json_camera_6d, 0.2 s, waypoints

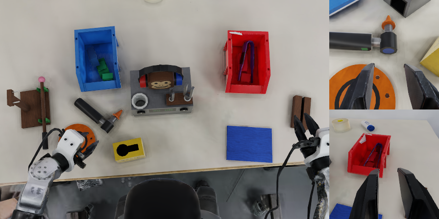R 324 23 761, -18 -85 50, 98 -17 6, 20. L -202 80 876, 50 -43 75, 78 60 -18, 34. Camera 922, 0 -26 -97
{"right": {"position": [0.324, 0.023, 0.761], "rotation": [-0.032, -0.503, -0.864, 0.983, -0.171, 0.063], "gripper": 0.020}, "left": {"position": [-0.202, 0.080, 0.876], "rotation": [0.368, -0.676, -0.638, 0.783, 0.595, -0.178], "gripper": 0.034}}

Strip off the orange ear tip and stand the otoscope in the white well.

{"right": {"position": [0.324, 0.023, 0.761], "rotation": [-0.031, -0.503, -0.864, 0.983, -0.171, 0.065], "gripper": 0.020}, "left": {"position": [-0.202, 0.081, 0.876], "rotation": [0.368, -0.678, -0.637, 0.783, 0.595, -0.180], "gripper": 0.034}}
